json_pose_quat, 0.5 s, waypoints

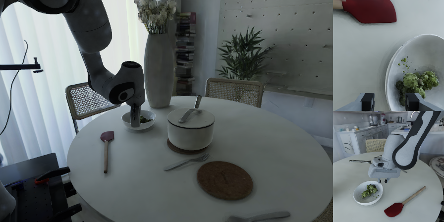R 555 194 91, 16 29 -94, 48 81 34, 34. Camera 189 -600 484, 51 77 -38, 83 -56 -1
{"arm": {"position": [0.555, 0.194, 0.091], "rotation": [0.042, 0.258, 0.951, 0.165], "gripper": 0.034}}

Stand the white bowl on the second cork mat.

{"arm": {"position": [0.562, 0.210, 0.039], "rotation": [0.042, 0.257, 0.951, 0.164]}}
